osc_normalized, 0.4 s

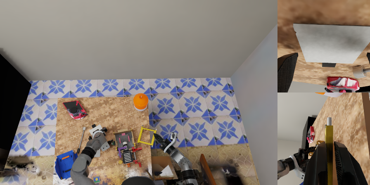R 328 -105 81, 75 62 -21, 2 -34 -94, 8. L 360 232 15, 42 25 -87, -54 84 -1, 81. Camera 73 13 1146, 44 -3 -90, -3 -100 2

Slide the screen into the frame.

[0.000, 0.000, 0.000, 0.000, 0.000, 0.000, 1.00, 0.007, 0.008, -0.016, 0.000, 0.000, 0.000, -1.00]
